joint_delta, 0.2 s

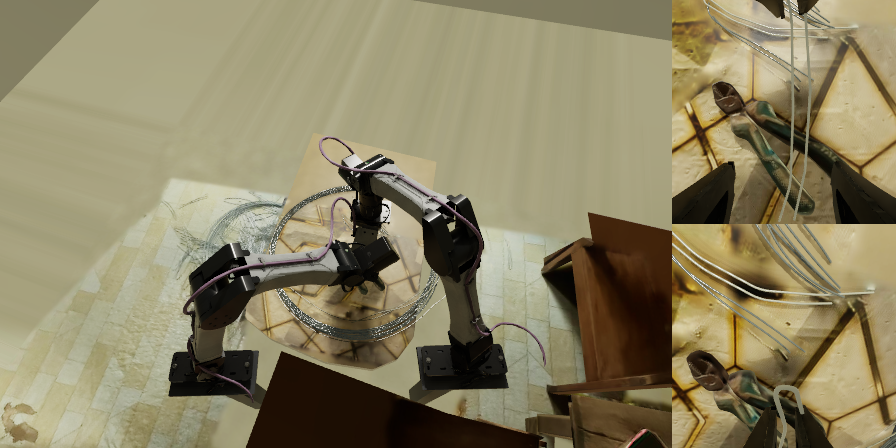R joints 33 122 102 -72 4 42, 346 -102 113, 2 -8 -100, -16 -99 7, 9. L joints -67 111 79 -34 -27 -46, 244 -70 117, 56 -16 -81, -26 -96 1, 50. Camera -178 -7 983, 53 0 -85, -2 -100 -2

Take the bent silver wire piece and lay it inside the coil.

R444473452487444462491 L532552600361558391513
